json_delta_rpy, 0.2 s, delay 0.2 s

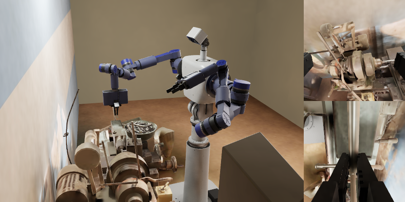R 545 -89 253, 0 0 -100, 100 -8 0, 7. L 384 399 533, 92 0 -38, -12 -95 -29, 82. Camera 947 1680 990, -32 -88 -34, -94 34 0

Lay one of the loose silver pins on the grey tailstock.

{"right": {"position": {"x": -1.1, "y": 1.0, "z": -13.0}, "grip": 0.00}}
